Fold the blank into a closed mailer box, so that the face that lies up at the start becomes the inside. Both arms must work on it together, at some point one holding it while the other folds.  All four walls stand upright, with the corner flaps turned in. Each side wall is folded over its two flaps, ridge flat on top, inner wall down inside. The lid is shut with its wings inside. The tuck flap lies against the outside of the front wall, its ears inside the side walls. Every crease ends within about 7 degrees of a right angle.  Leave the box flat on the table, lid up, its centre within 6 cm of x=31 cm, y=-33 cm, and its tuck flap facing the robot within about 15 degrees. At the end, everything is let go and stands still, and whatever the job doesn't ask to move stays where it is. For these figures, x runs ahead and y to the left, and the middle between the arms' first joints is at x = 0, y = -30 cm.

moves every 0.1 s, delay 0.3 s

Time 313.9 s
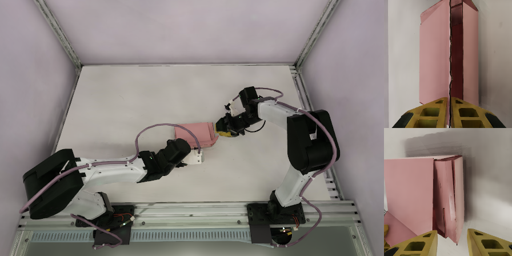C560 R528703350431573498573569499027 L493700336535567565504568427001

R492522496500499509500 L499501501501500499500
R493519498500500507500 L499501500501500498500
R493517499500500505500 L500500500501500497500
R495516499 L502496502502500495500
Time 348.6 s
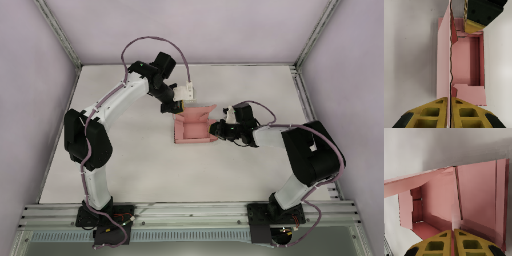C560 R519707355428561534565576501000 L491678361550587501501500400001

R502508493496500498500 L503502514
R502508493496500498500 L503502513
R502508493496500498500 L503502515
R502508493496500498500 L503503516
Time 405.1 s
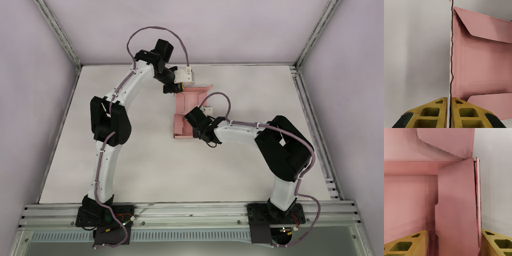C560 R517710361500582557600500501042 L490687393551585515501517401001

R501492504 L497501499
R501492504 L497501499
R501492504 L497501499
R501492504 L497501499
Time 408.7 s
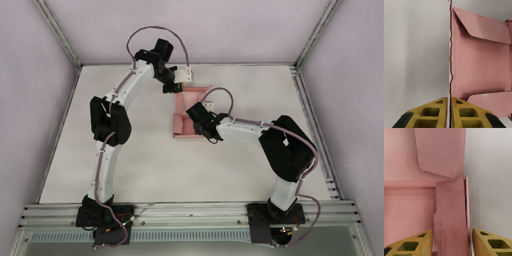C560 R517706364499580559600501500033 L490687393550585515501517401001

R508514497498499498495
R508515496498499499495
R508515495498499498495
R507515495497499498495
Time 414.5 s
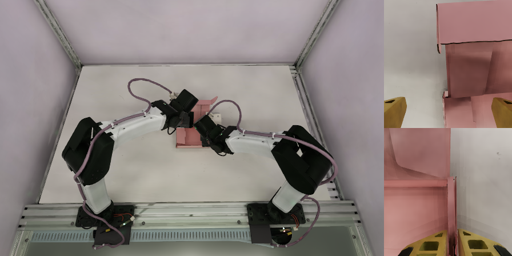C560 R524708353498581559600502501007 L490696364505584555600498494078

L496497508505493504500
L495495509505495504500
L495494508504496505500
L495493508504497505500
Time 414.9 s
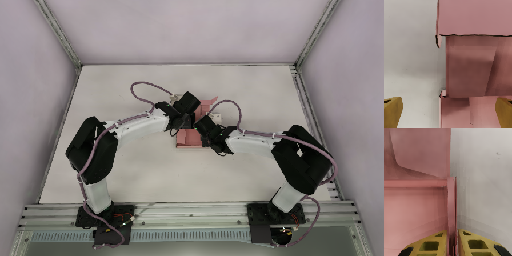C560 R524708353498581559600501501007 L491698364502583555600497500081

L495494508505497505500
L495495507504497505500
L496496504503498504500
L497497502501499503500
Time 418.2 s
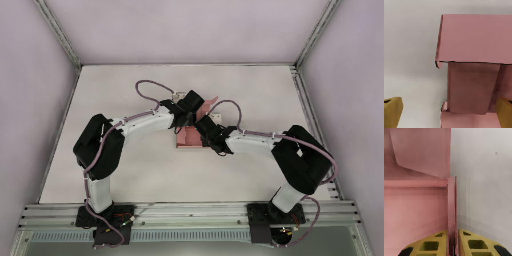C560 R524708353499581559600501501007 L491698368496581558600502504081

L498508505
L499505503
L498503502
L497503502
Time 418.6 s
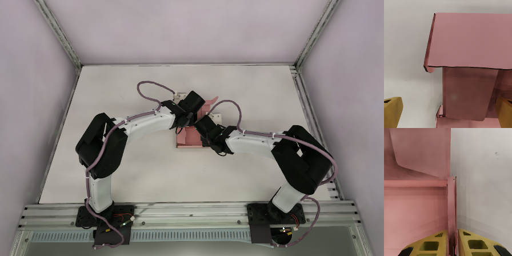C560 R524708353499581559600501501007 L492700369497581558600502504081

L497502501500500500495
L497502500500500500495
L497500499499500500494
L496499496499500501494
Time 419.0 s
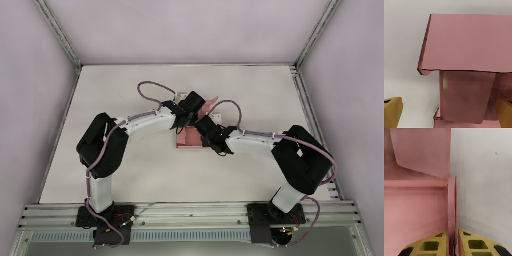C560 R524708353499581559600501501007 L492700369497581559600501503080

L496497495499500501494
L496495494499500501494
L496493493499500501494
L495492492499500501494
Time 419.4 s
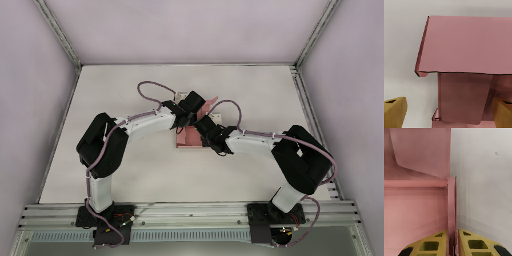C560 R524708353499581559600501501007 L493700370498581559600500503071

L495491492499500501494
L494490492499499501494
L495490492499499501494
L495489492499499500494
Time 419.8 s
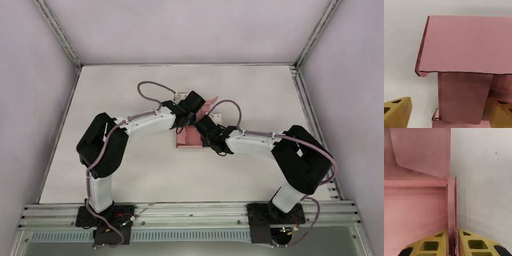C560 R524708353499581559600501501007 L493700370498581559600501503064

L496488493500499500494
L496488494500500500494
L496488494500499500494
L496488494500499500494
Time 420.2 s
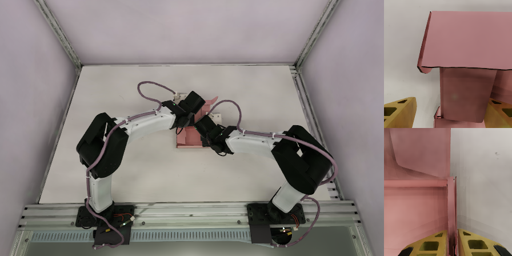C560 R524708353499581559600501501007 L492701369497581558600501503054

L496488494501499500494
L498489496501499499494
L499493498501499499494
L499499499500499500494
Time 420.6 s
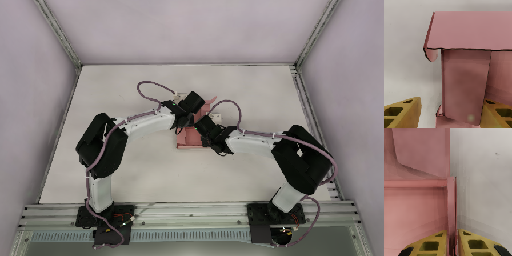C560 R524708353499581559600500501007 L492700368497582557600502503047

L499502500500500501494
L499502500500500501494
L500502501500500501494
L500502501500500501494
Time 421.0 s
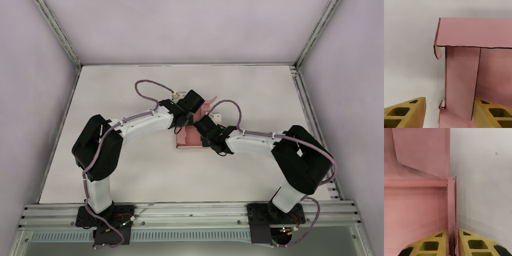C560 R524708353499581559600500501007 L491697367497582558600501504037

L500502501500500501494
L500502501500500501494
L500502501500500501494
L500502501501500501494
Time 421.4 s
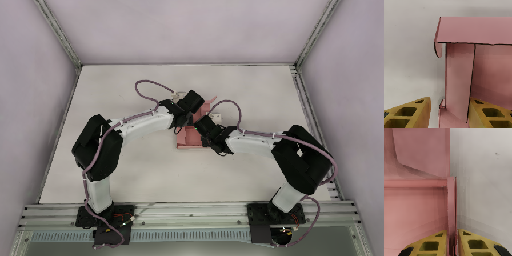C560 R524708353499581559600500501007 L491697367497582558600501504029

L500502501500500501494
L500502501500500500494
L500502501500500500494
L500502501
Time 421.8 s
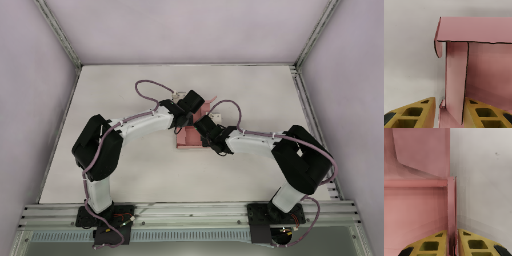C560 R524708353499581559600500501007 L491697367497581558600501504020

L500502501
L500502501
L500502501
L500502501
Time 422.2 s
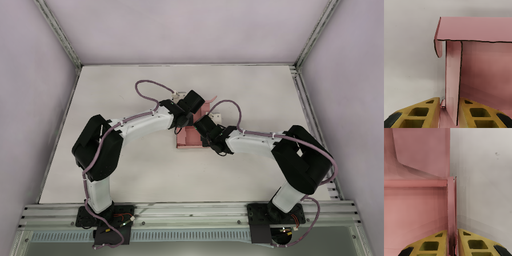C560 R524708353499581559600500501007 L491697367497581558600501504015

L500502501500500500495
L500502501500500500495
L500502501500500500495
L500502501500500500495
L500502501500500500495
hold
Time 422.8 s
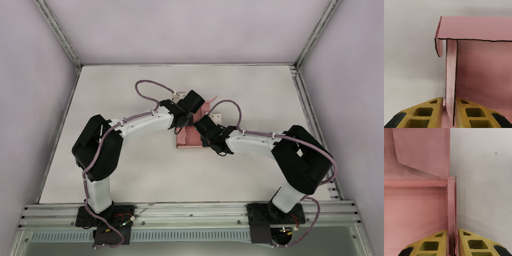C560 R524708352499581559600500501007 L491697367497581558600501504007

hold
hold
hold
hold
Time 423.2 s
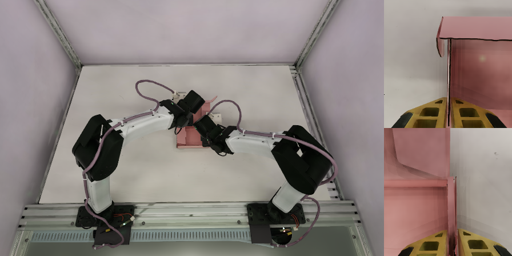C560 R524708352499581559600500501007 L491697367496581558600502503001

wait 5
L501500500500500499530
L501500500500500499530
L500501499500500499519
L498502497
L497502496
R499500500500500500508 L497502496
L496497503
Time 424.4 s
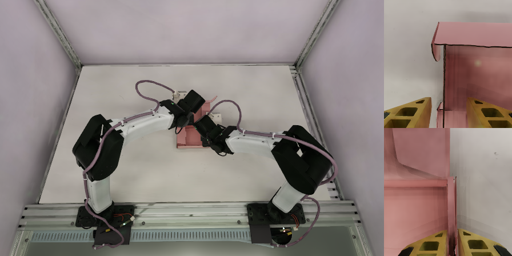C560 R524708352499581559600500501007 L492697368498580560600500504029

L495493509
L496486517
L496480525
L496477529
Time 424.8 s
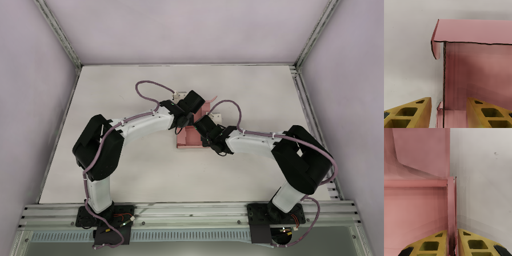C560 R524708352499581559600500501007 L492697368498581559600500504029

L496479526499502503500
L496484522498503504500
L496488521497503504500
L495491520497502504500
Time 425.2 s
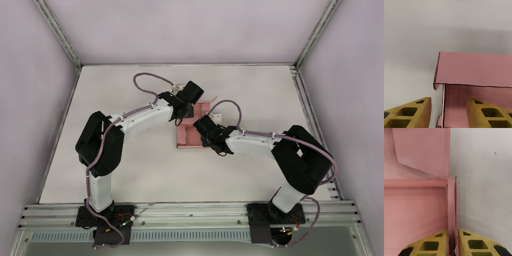C560 R524708352499581559600500501007 L492692377499580560600497506029

L494492520498502503500
L494494518498502503500
L494495518498502503500
L496496517499502503500
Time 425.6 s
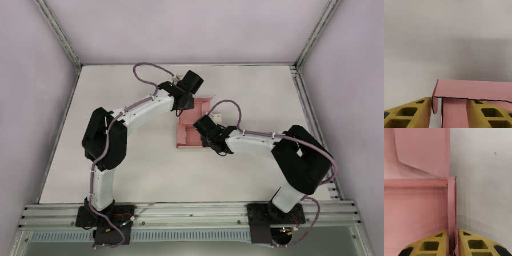C560 R524708352499581559600500501007 L492689383498580559600498505029

L496497515499502502500
L496497510499502502500
L497496507499502502500
L497495505499502502500
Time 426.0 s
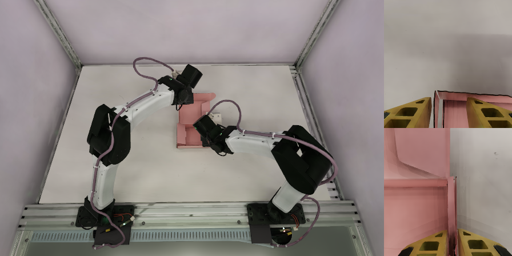C560 R524708352499581559600500501007 L492690388498581559600499506029

L497494504499502502500
L497493501
L497493498
L497493496
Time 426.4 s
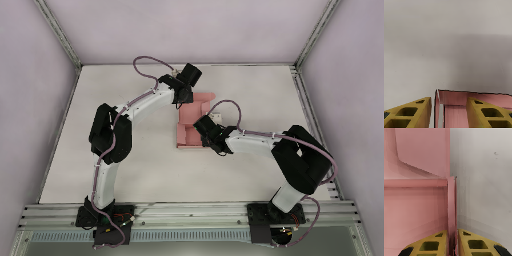C560 R524708352499581559600500501007 L491690389498581558600499505029

L498493494
L498493491
L498493488
L497493489
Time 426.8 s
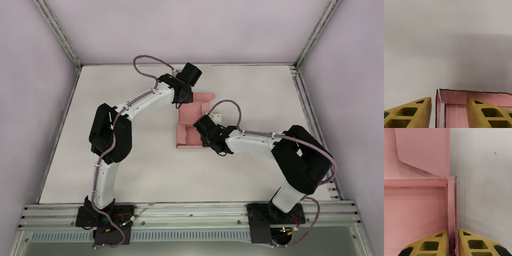C560 R524708352499581559600500501007 L491690389497582558600500505029

L497490492
L499484494
L499483495503501499500
L500484495503501499500
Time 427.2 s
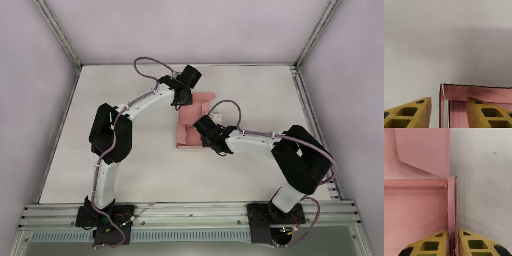C560 R524708352499581559600500501007 L490692387496583556600502505029

L500483495503501499500
L501482497504501499500
L502486498503501499500
L501494499
hold
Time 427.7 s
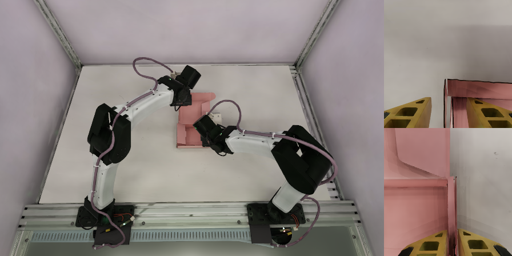C560 R524708352499581558600500501007 L490690386497582557600501504029

L499504501
L499504501
L499504501
L499504501
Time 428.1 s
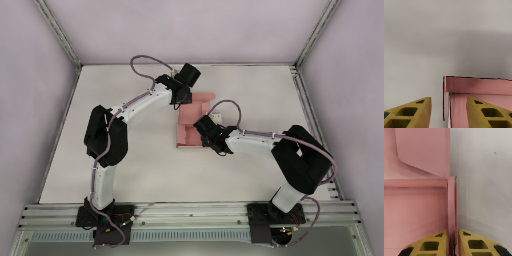C560 R524708352499581558600500501007 L490687386498581558600500503029

L499504501
L499503501
L499503501
L500503501
L500503501
L500503501
L500503501
L500503501
L500503501
L500503501
L500503501
L500503501
L500505501500499501495
L500507501500498501495
L499507501500497501494
L500507501500497501500
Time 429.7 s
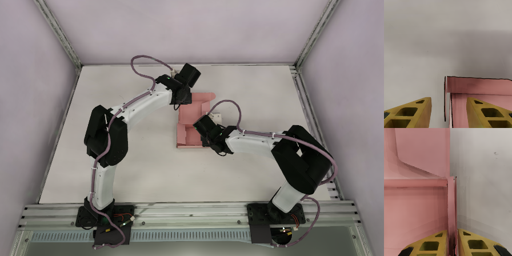C560 R524708352499581558600500501007 L490688386497581558600501504028

L500506501500497501500
L500506501501496501500
L501503501501496500500
L502500500501497499500
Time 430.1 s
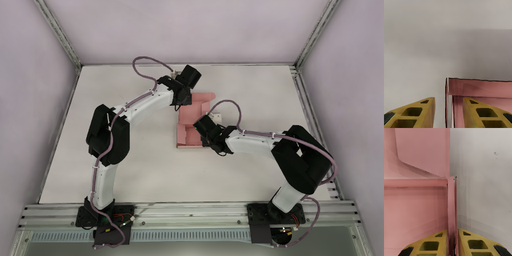C560 R524708352499581558600500501007 L489691386494582557600504504023

L502498500501497498500
L503497500501498498500
L503497500501498498495
L503497500501498498495
